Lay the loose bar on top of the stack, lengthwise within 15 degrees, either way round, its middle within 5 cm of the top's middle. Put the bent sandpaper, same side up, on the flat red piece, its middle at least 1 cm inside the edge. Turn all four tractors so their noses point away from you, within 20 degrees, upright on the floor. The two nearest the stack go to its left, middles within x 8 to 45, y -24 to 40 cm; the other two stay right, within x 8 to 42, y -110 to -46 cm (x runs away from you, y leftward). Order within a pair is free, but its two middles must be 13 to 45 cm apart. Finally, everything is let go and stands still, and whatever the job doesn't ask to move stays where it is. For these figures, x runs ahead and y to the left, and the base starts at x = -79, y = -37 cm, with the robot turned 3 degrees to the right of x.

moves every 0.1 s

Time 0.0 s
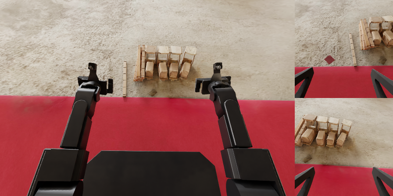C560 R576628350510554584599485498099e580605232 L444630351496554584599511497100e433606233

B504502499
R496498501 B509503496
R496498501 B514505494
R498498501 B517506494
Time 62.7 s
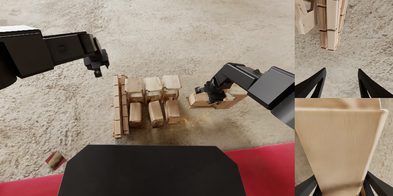C562 R588663337503600499499501600060e604569283 L444633364500599517404505473055e414544300

R495498505501537503490
R496498505502537503490
R496498505502536504490
R496498504502535504490
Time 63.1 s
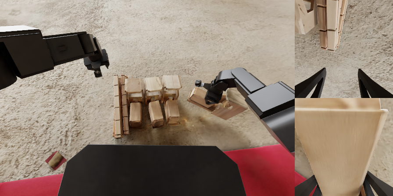C562 R590664336504600497552501586060e604579274 L444633364500599517404505473055e414544300

R493496507503535503490
R489493509504534503490
R488497510504532504490
R489502511504531503490
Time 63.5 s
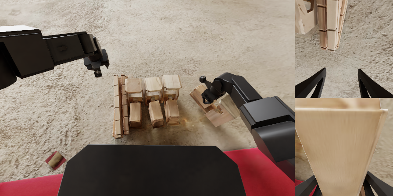C562 R589666336503600497587498548060e600588266 L444633364500599517404505473055e414544300

R492508509503527502490
R492512507503521503490
R495514504501515502490
R499515502500510501490
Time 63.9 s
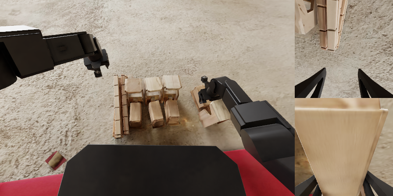C562 R587672337501600499597499523060e594592265 L444633364500599517404505473055e414544300

R501508503500505500490
R501500507
R501494512
R500492513
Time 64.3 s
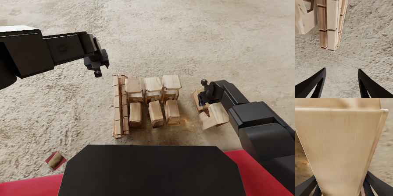C562 R587676335501600497598499520060e593592266 L444633364500599517404505473055e414544300

R499492512
R499492512
R499492512
R499492512
R499493511
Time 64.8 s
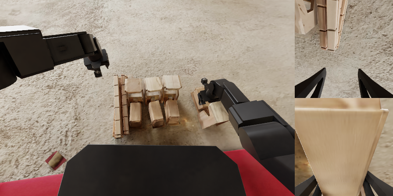C562 R587674337501600498598499520060e593592267 L444633364500599517404505473055e414544300

R500496507
R500499502
hold
hold
R500504500
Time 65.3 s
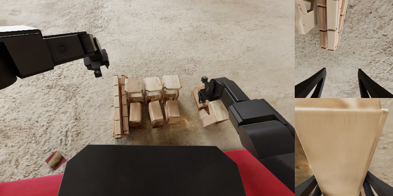C562 R587673338501600499598499520060e593591268 L444633364500599517404505473055e414544300

R500507500
R500509498
R500508499
R500506500
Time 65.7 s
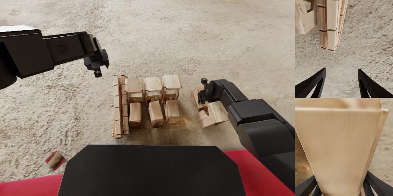C562 R588676338501600499598499519060e592591269 L444633364500599517404505473055e414544300

R500505501
R499505501
R499505500
R499506499
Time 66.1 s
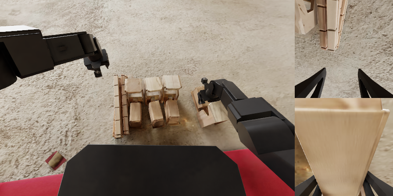C562 R588677339501600500598499518060e592590270 L444633364500599517404505473055e414544300

R500500500
R500500500
hold
hold
R500501500500500500536
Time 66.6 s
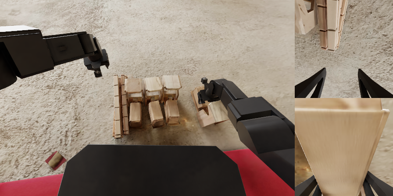C562 R588677339500600500598500518060e592590270 L444633364500599517404505473055e414544300

R500501500500500500536
R500501500500500500531
R500504496500500500510
R501506494
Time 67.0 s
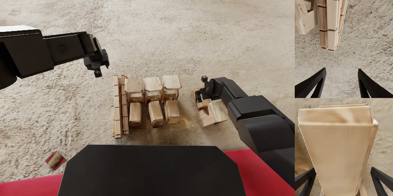C562 R588675341501600501598499519094e592589271 L444633364500599517404505473055e414544300

R500505495
R500505494
R500505495
R500505496
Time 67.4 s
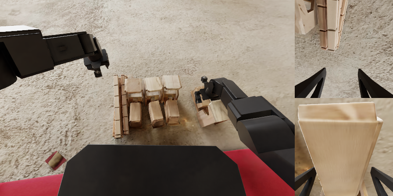C562 R588676340501600501598499519094e592590271 L444633364500599517404505473055e414544300

R500503498
R500502498
R500502499
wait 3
R500495500
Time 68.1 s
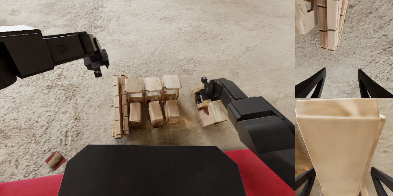C562 R587676339501600500598499519094e592590270 L444633364500599517404505473055e414544300

R500488500
R498474503504500500500
R501461505507500499500
R499447512516500498500
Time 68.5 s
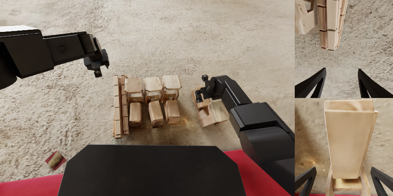C562 R586669338502600500598498519094e594593264 L444633364500599517404505473055e414544300

R493439517522500496500
R484440517525496496500
R481444519526494496500
R483458516516488495500
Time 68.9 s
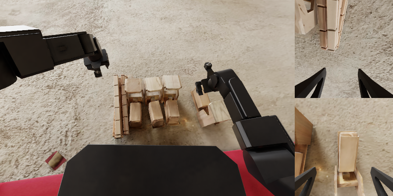C562 R579646344505595532597488522094e596597253 L444633364500599517404505473055e414544300

R482470513507482493500
R485484512499473490500
R483488515494465489500
R487491516492464488500
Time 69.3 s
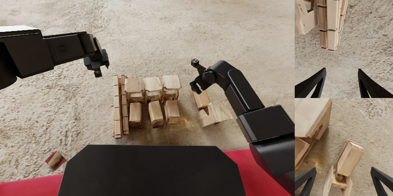C562 R569640347501595531575479563094e600592260 L444633364500599517404505473055e414544300

R490498511490463488500
R488503505489462490500
R489502504491463490500
R490501502492462491496
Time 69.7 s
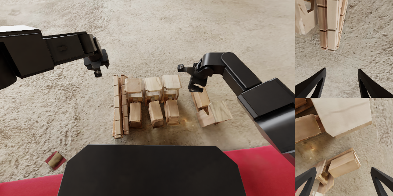C562 R561640347498598518530483594094e601581275 L444633364500599517404505473055e414544300

R491501501493461491500e493465539
R489500500494462492494
R489498499495461492500
R484498495496460494500
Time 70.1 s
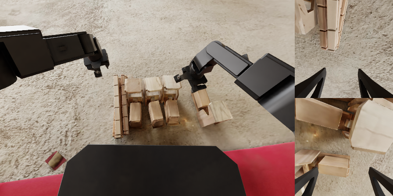C562 R556642345498600506464494593087e597565290 L444633364500599517404505473055e414544300

R480497493497458495500
R478495490499455495495
R479494489500455495495
R477496485499455497500
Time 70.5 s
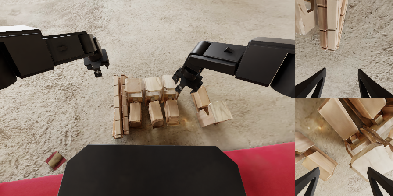C562 R547641340498600501417498555082e591549302 L444633364500599517404505473055e414544300

R477499482500455497500
R480503483500460497500
R482506483499465498500
R487506490501476499500
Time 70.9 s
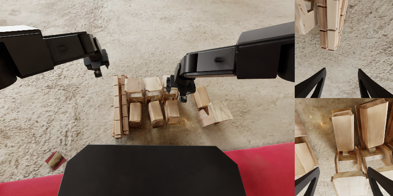C562 R540644333499600499400500505082e584541307 L444633364500599517404505473055e414544300

R492505495501485499500
R496502500501492499500
R497498504502497499500e499502500
R497496506e502502499
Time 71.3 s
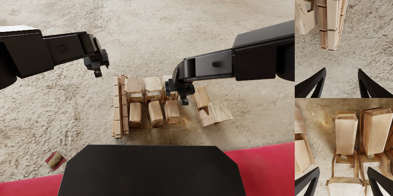C562 R539645332502600500400502495082e582541307 L444633364500599517404505473055e414544300

R496497503
R497498501
R497499501
R498499502
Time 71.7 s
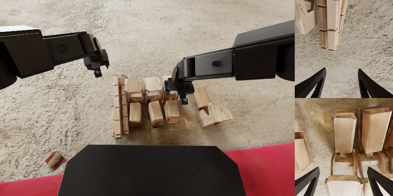C562 R539645333501600500400501495082e582541307 L444633364500599517404505473055e414544300

R498499502
hold
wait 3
R500506500
R500511500
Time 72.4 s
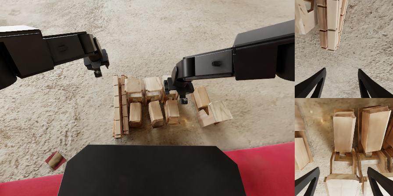C562 R538645333501600501400501494082e582542307 L444633364500599517404505473055e414544300

R502525499499502500500
R503537499499503500500
R504542500500504499500e491537491
R505540501500504498500e490536490
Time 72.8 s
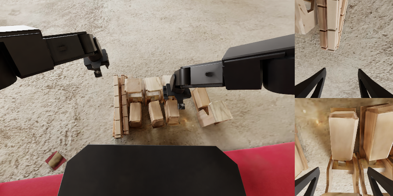C562 R538657332500600500400500495082e579550305 L444633364500599517404505473055e414544300

R503530500499505500500
R503520503500503499500
R503509505
R503505506
